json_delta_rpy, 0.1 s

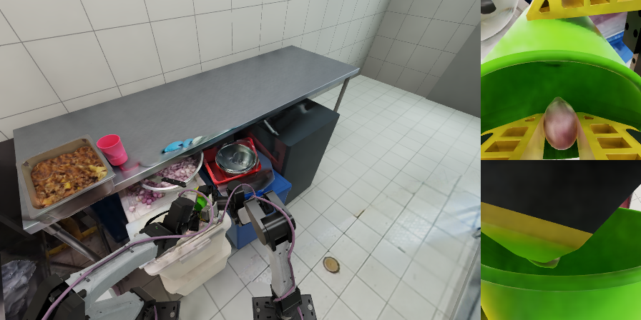R 348 83 141, 6 100 -7, 43 4 90, 90. L 304 92 148, 74 -13 -66, -17 -99 0, 21. Camera -127 -69 877, 70 -4 -71, -5 -100 1

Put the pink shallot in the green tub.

{"right": {"grip": 0.52}, "left": {"position": {"x": 0.4, "y": 0.0, "z": 0.2}, "grip": 0.18}}
